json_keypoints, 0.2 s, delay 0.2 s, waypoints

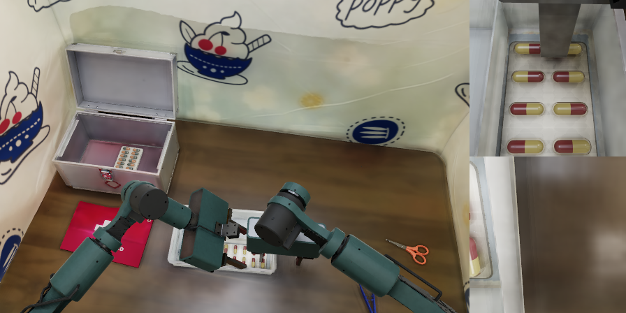R 430 -132 22, 1 0 -100, -6 -100 0, 73. L 440 -46 49, -5 -71 -70, -100 6 1, 71. Camera 63 -44 924, 58 2 -82, 4 -100 0
{"right": {"points": [429.0, -132.4, 141.9, 432.5, -85.6, 22.1, 426.6, -178.6, 21.8]}, "left": {"points": [445.8, 39.6, 133.3, 394.6, -43.2, 49.6, 485.7, -48.7, 49.0]}}

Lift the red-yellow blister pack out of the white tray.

{"right": {"points": [429.3, -130.3, 141.1, 432.7, -83.3, 21.2, 426.5, -176.7, 21.0]}, "left": {"points": [445.9, 38.9, 134.1, 394.5, -43.1, 49.6, 485.8, -48.7, 49.0]}}
